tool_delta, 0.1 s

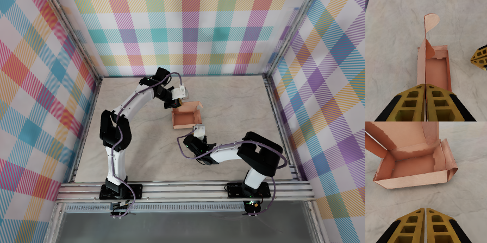R 48 909 442, -15 57 81, 98 16 7, 0. L -24 791 567, 61 79 13, 8 10 -99, 1. Camera 963, -1 86 50, 100 1 0

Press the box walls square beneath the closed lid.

R500500500 L493504503491499495499
